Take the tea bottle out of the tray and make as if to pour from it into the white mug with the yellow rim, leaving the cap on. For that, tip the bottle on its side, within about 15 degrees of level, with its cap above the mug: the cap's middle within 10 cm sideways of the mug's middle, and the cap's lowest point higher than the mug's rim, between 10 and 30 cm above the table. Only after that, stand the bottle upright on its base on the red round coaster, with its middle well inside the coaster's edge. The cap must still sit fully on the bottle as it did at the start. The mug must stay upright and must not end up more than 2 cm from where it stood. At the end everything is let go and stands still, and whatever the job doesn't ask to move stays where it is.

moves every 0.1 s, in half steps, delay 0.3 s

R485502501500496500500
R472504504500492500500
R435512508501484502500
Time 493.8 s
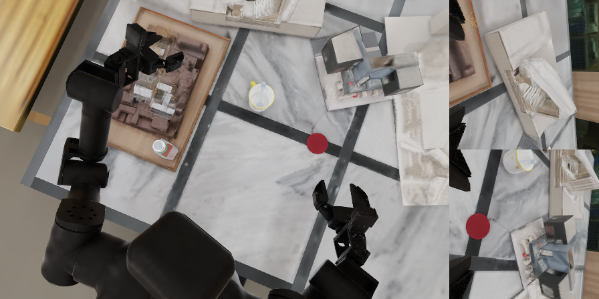C583 R590716254510557582599499488082e542704141 L459714366554555564578498437082e399699255

R408516509501476502500
R381522510501470502500e494468447
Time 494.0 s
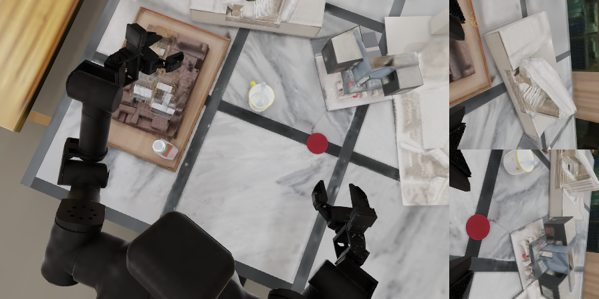C583 R588716254509557582599498490082e542704140 L459714366554555564578498437082e399699255

R366526511501464502500e504462446
R361530509501462502500
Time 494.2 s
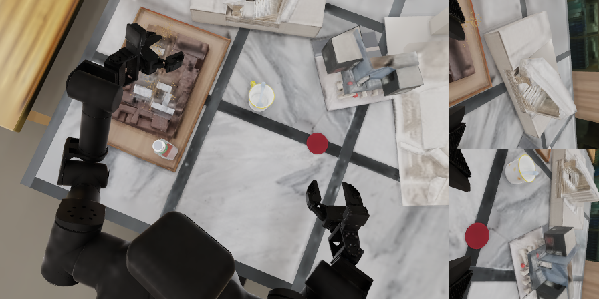C583 R581717255504556583600499496082e541703137 L459714366554555564578498437082e399699255

R360528512501464504500
R358528512501464504500
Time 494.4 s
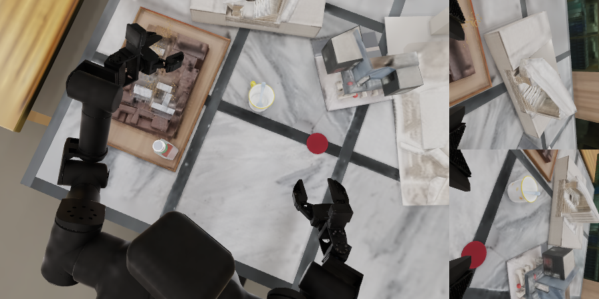C583 R569719256494556583600499508082e540700133 L459714366554555564578498437082e399699255

R360526512501464504500
R359528510501464504500
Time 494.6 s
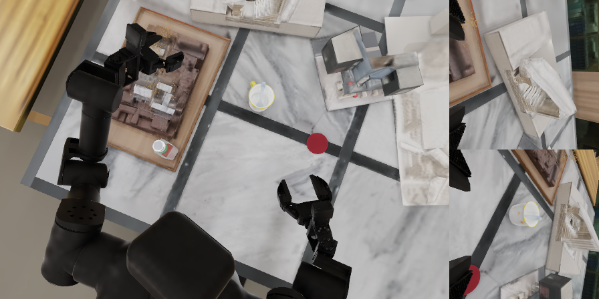C583 R555722258483555582598499521082e542697129 L459714366554555564578498437082e399699255

R360524512501464502500
R360524512501464502500e550516546
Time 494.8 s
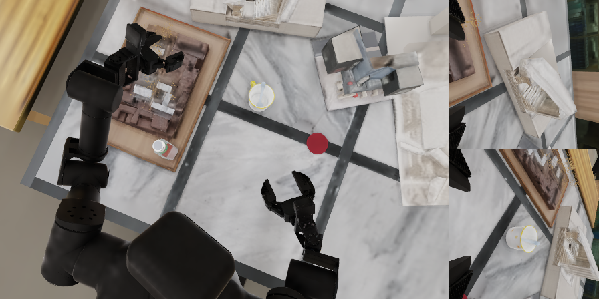C583 R541724259473554579594500533082e544696128 L459714366554555564578498437082e399699255

R360524513503464503500
R360524513503462503500
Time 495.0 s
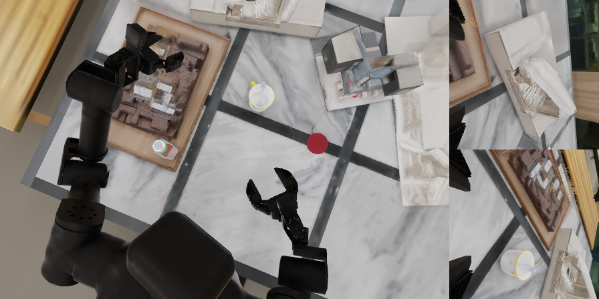C583 R523728261460554574588500547082e550696131 L459714366554555564578498437082e399699255

R360524513501462502500
R362522513501464502500
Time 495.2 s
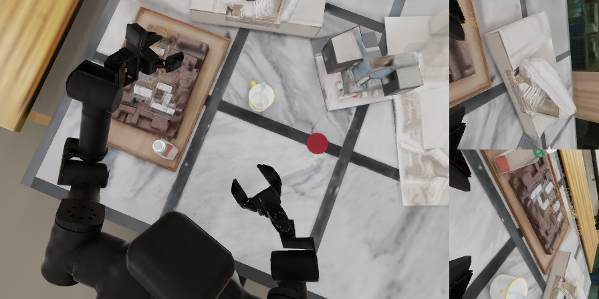C583 R513730262453553571583500555082e553698135 L459714366554555564578498437082e399699255

R362522513503464501500
R374520511503466501500
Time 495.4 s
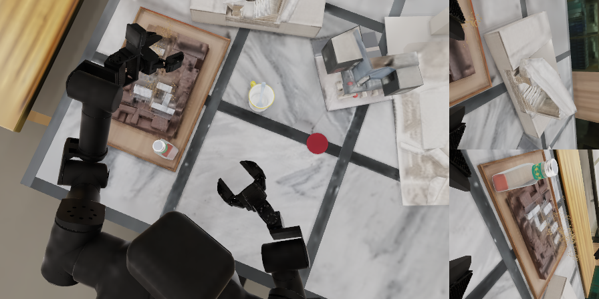C583 R499732263444552564575500566082e556701142 L459714366554555564578498437082e399699255

R389518510501470502500
R426514507501480502500
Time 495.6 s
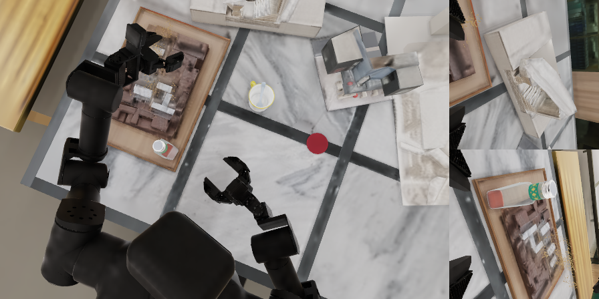C583 R485735265436552557566500575082e556705151 L459714366554555564578498437082e399699255

R453508504503488501500
R480506503
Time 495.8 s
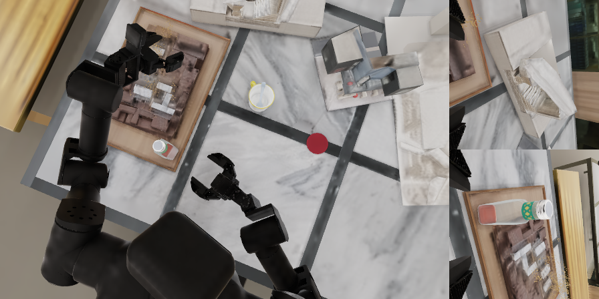C583 R470737266428551547555500583082e554708161 L459714366554555564578498437082e399699255

R492500501
hold
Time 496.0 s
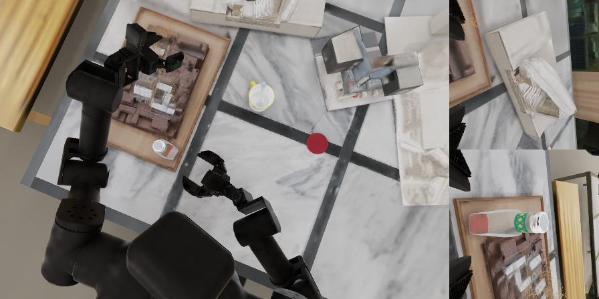C583 R466738266426550545552500585082e553709164 L459714366554555564578498437082e399699255

hold
hold
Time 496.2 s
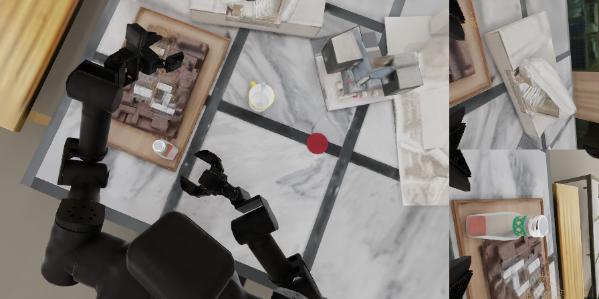C583 R464738266425550544551500586082e553710165 L459714366554555564578498437082e399699255

R488504508
R476512517
R454526531
R437538544
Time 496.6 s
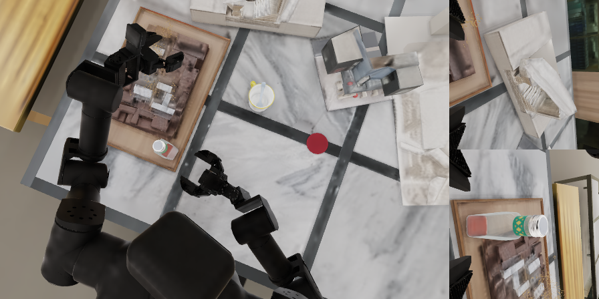C583 R464738267425550544551500586082e552710166 L459714366554555564578498437082e399699255

R428544547
R428548547
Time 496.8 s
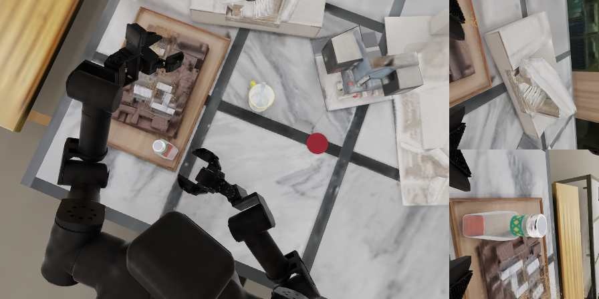C583 R460741270425550544551500586082e548711170 L459714366554555564578498437082e399699255

R437544539e466502559
R445540530e477498555
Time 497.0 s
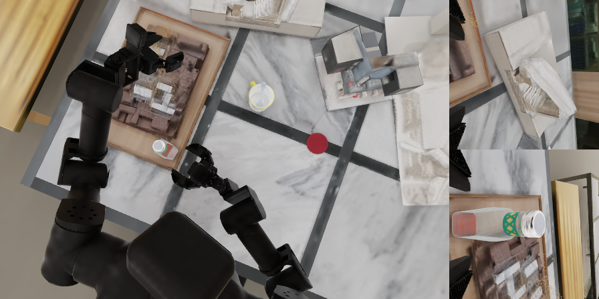C583 R454744274425549544551500586082e544712173 L459714366554555564578498437082e399699255

R469528520
R480516509
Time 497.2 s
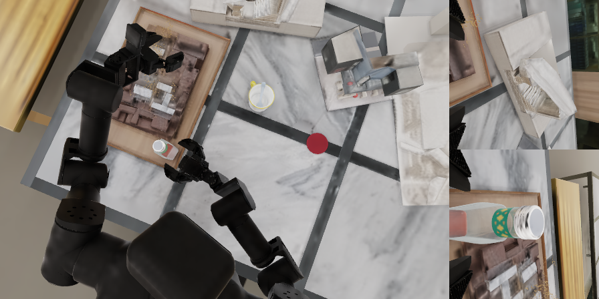C583 R446748278425549544551500586082e539713179 L459714366554555564578498437082e399699255

R493508505
R496500501e506498511
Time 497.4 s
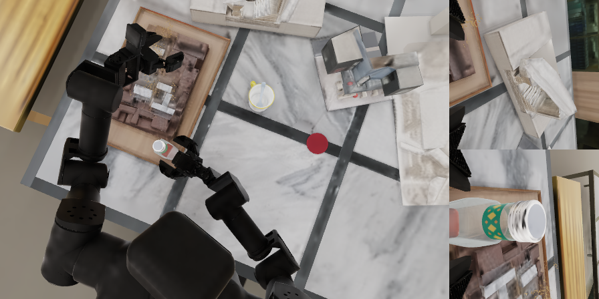C583 R442751281425550544551500586082e537713184 L459714366554555564578498437082e399699255

Re508498510
R503502501
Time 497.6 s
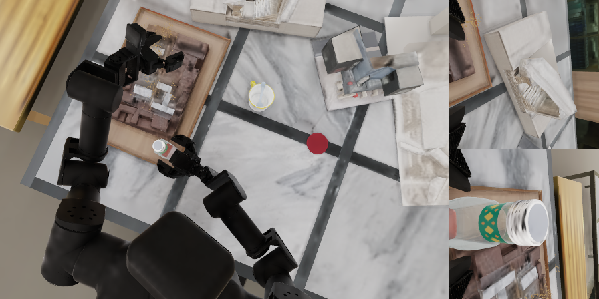C583 R440753282425550544551500586082e537713185 L459714366554555564578498437082e399699255

hold
hold
